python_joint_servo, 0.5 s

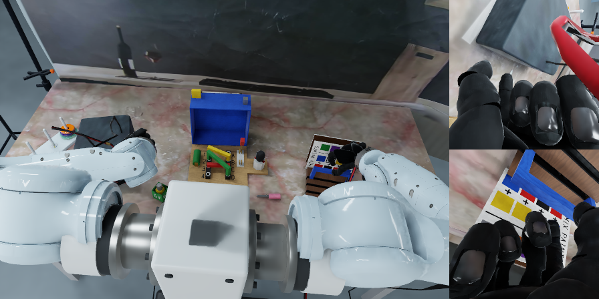R joints -81 -18 53 -92 -36 -1 2, 441 -378 89, -1 33 -94, -99 13 6, 22, tips -28 -125 201, -5 -157 188, -7 -127 124, 12 -123 117, 18 -112 91. L joints 51 -28 -15 -129 86 23 -70, 370 255 149, 0 34 -94, 100 0 0, 22, tips -6 131 209, 9 151 197, 4 121 123, 13 120 110, 28 119 94. Camera -191 -32 915, 64 2 -77, 7 -100 3
right.servo_j([-1.419, -0.306, 0.928, -1.597, -0.626, -0.011, 0.040])
right.gripper.move(0.022)
right.move_thumb(-0.028, -0.125, 0.201)
right.move_index(-0.005, -0.157, 0.188)
right.move_middle(-0.007, -0.127, 0.124)
right.move_ring(0.012, -0.123, 0.117)
right.move_little(0.018, -0.112, 0.091)
left.servo_j([0.890, -0.482, -0.267, -2.250, 1.496, 0.403, -1.227])
left.gripper.move(0.022)
left.move_thumb(-0.006, 0.131, 0.209)
left.move_index(0.009, 0.151, 0.197)
left.move_middle(0.004, 0.121, 0.123)
left.move_ring(0.013, 0.120, 0.110)
left.move_little(0.028, 0.119, 0.094)

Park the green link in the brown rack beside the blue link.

right.servo_j([-1.445, -0.366, 0.755, -2.164, -1.363, 0.561, 0.548])
right.gripper.move(0.025)
right.move_index(-0.004, -0.156, 0.187)
left.gripper.move(0.024)
left.move_index(0.009, 0.150, 0.197)
